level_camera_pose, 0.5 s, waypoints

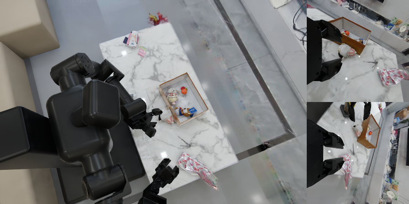R 115 1272 4, 49 70 51, 72 -1 -69, 36. L 41 1337 284, 63 74 23, -41 57 -71, 65. Camera 1457, 0 96 28, 100 0 0
R529818251549570551572499431036 L510834321563574523459557429065

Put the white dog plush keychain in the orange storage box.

R529818251549571551572499431037 L522838319570568522446571455065
